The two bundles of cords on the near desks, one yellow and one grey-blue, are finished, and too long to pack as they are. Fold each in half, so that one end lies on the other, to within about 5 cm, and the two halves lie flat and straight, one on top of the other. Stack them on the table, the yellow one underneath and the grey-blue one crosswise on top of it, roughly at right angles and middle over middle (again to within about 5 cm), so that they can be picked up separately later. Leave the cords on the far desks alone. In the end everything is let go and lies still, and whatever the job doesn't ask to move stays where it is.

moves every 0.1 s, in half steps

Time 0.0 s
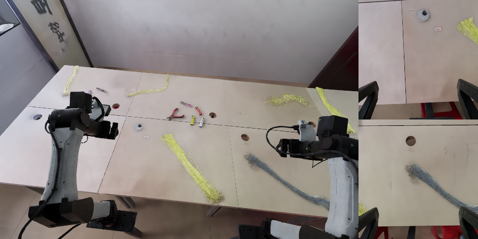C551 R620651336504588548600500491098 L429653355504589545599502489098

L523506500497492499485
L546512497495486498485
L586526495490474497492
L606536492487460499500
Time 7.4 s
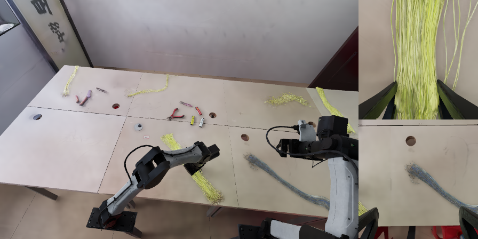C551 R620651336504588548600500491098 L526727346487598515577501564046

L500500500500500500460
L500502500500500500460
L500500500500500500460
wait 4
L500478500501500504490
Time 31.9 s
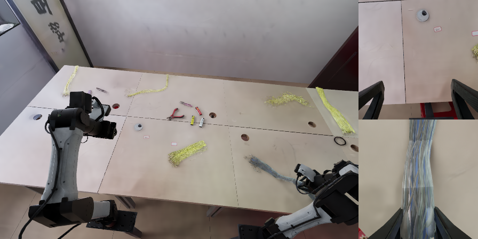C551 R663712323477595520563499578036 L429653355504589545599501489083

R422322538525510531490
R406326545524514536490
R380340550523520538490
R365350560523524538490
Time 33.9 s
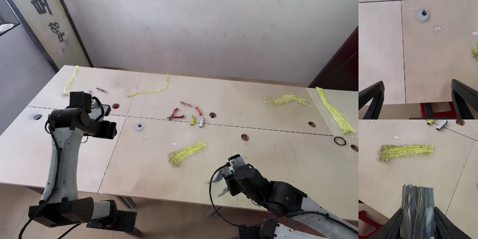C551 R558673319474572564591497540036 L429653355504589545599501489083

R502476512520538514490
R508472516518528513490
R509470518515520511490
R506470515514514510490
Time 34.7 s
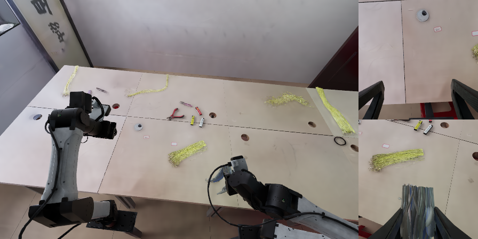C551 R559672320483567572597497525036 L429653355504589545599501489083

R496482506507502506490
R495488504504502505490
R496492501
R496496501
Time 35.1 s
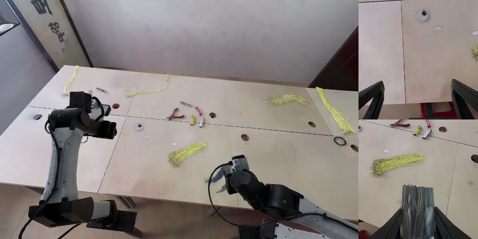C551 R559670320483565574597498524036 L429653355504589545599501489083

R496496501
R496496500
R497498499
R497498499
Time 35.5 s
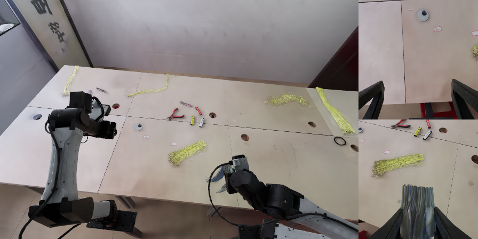C551 R559670320482565574597499524036 L429653355504589545599501489083

hold
hold
hold
hold
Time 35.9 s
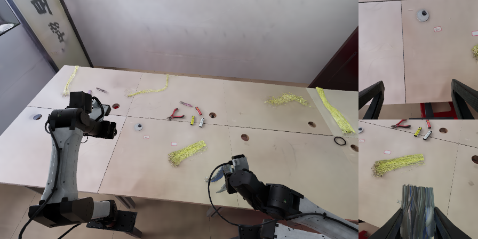C551 R559669321482565574597499524036 L429653355504589545599501489083

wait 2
R486508514
R471514530
R445524557
R427526577
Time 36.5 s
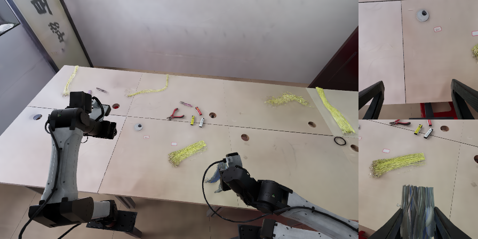C551 R556672324485567573597497523036 L429653355504589545599501489083

R419524595501494504490
R415522603500492506490
R417522609501492508490
R420524610501492508490
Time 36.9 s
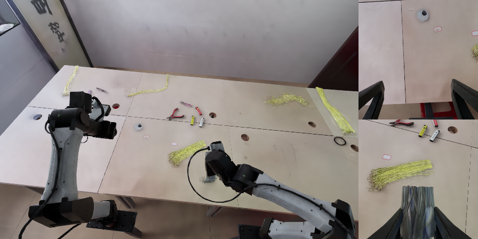C551 R543680341487569571597496522036 L429653355504589545599501489083

R422530609498486507490
R426534609496482506490
R428538609493476505490
R427542605491472504490
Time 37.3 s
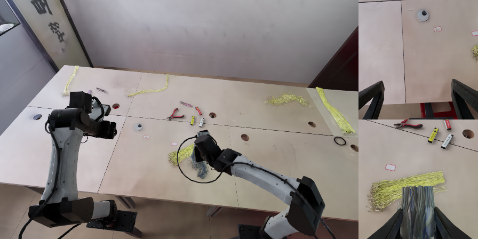C551 R533687359483572568596497527036 L429653355504589545599501489083

R427550601487470501490
R430558597487470499490
R435572589483470496490
R444582583481472494490
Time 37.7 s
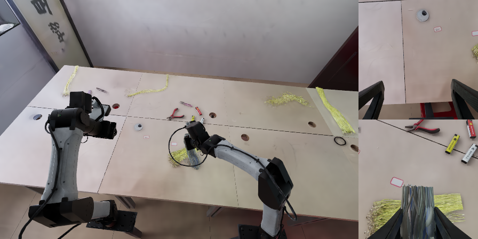C551 R521695377477575562593499537036 L429653355504589545599501489083

R454588569477472491490
R463590559477474490490
R473588542477476490490
R479588529474480488490
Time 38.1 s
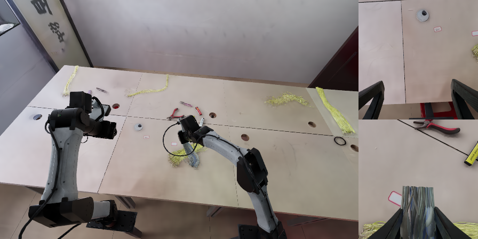C551 R513706389474580554589499545036 L429653355504589545599501489083

R489584517476484488490
R494578511477488490490
R503572503479490491490
R505564502482492492490
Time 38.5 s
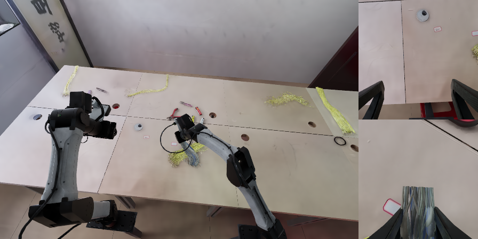C551 R510714393475584548587498549036 L429653355504589545599501489083

R509550496485494493490
R512540493487496494490
R515534488487496494490
R514532491488496496490
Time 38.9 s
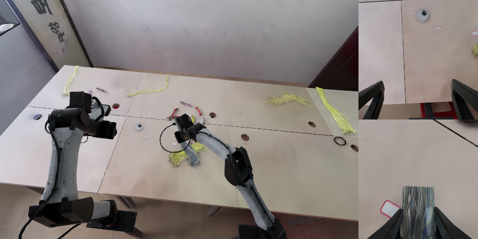C551 R510716393476585546587498549036 L429653355504589545599501489083

R514532491488496496490
R512534493490496497490
R512532493490496497490
R510526492492498497490
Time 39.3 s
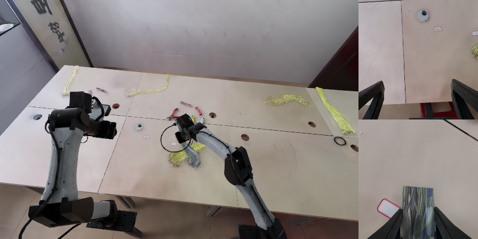C551 R511718393475587543586499550036 L429653355504589545599501489083

R505518492495498498490
R502510493
R500506496
hold
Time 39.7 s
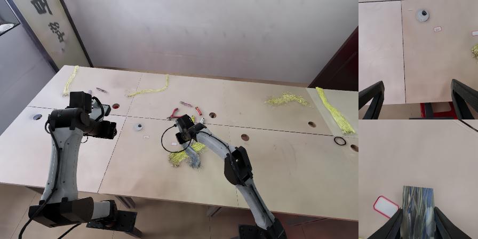C551 R512720393476588542586500551036 L429653355504589545599501489083

hold
hold
R499496503
R499496503
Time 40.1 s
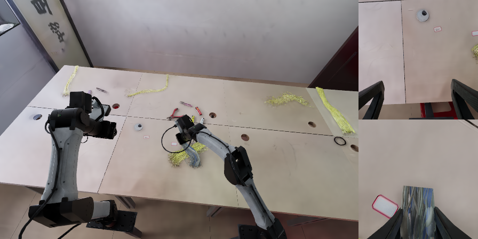C551 R512721392476588541586499551036 L429653355504589545599501489083

R499494503
R499496503502500499526
R499496503502500499526
R499492503503500501523
R501488502
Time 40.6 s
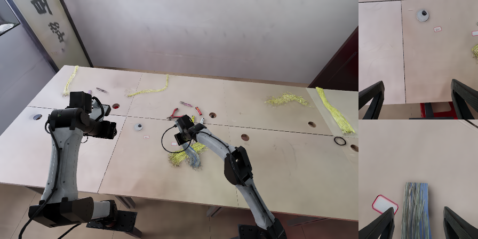C551 R512721392476588541586499551060 L429653355504589545599501489083

R502472499506500504524
R502452499508500505523
R508408486514500508512
R510352481522500513500
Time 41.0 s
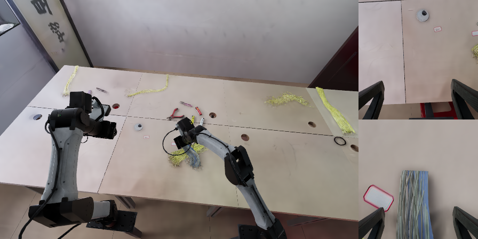C551 R514725389479590538586499551083 L429653355504589545599501489083

R519314465525500516500
R520298456529500519500
R524316446523500515500
R528344438517500511500
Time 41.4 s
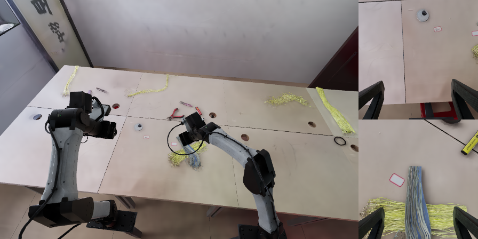C551 R520697381472584547586500551084 L429653355504589545599501489083

R522380445510500505500
R523408448
R514440465
R509462477
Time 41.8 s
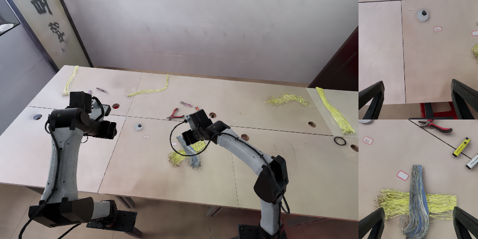C551 R523686375471583548586500552084 L429653355504589545599501489083

R503470486
R500468489
R499466492505502502500
R497466493506502504500
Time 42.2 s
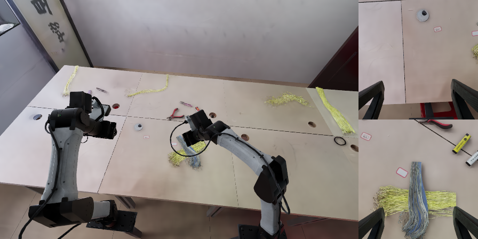C551 R524686374473584547586499552084 L429653355504589545599501489083

R498466494506502504500
R499468498506502504500
R500478500
R499492503
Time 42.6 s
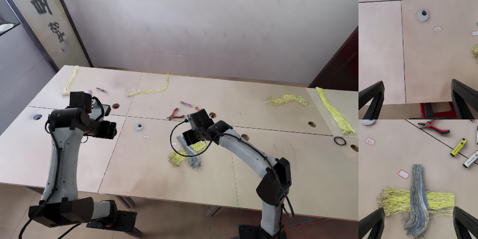C551 R523682373472582549586499551084 L429653355504589545599501489083

hold
hold
hold
R498504501
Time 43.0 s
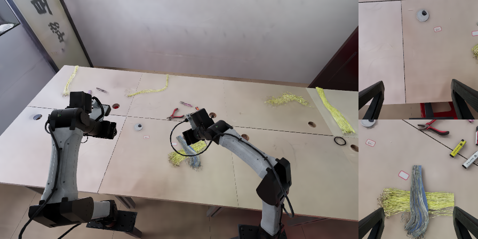C551 R523681374471582550586499551084 L429653355504589545599501489083

R498506501
R498506501
R498506501
R498506501
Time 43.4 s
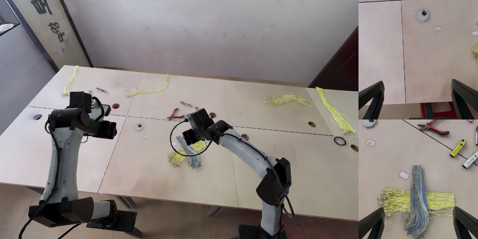C551 R523681373471582550586499551084 L429653355504589545599501489083

R501506502
R501506502
R501506502
R501506502
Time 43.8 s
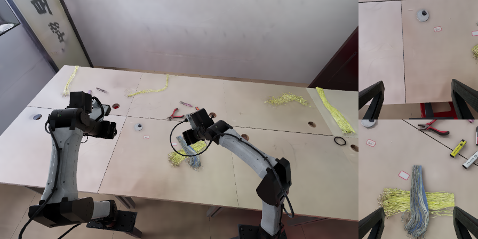C551 R523681373471582550586499551084 L429653355504589545599501489083

R501504502
R501506502
R500504500
R501504502
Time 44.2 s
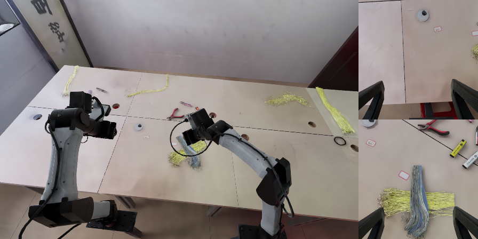C551 R523681373471582550586499551084 L429653355504589545599501489083

R501504502
R500504500
R500504500
R500504500
R500504500
done
